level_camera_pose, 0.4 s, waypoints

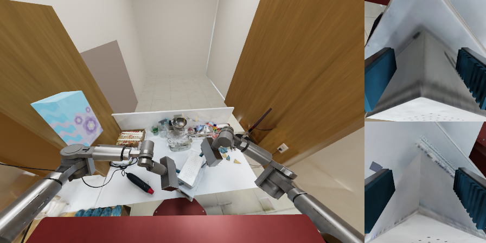R 138 652 295, -28 96 -6, 21 0 -98, 57. L -4 660 200, 46 88 9, -21 1 98, 58. Base. Camera 854, 1 70 72, 100 -1 0
R534663324472596494521500402057 L499665300546588509479501598058 B500500500

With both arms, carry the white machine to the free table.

R534663324472596494521500402055 L499665300546588509479501598056 B497505522
